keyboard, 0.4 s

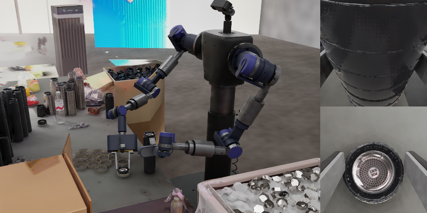R -195 924 1610, 5 79 -62, -100 0 -8, 55. L -55 832 1645, -24 37 90, 97 -1 26, 64. Camera 974, 0 34 94, 100 0 0

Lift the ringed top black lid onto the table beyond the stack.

R> z13 L> z23
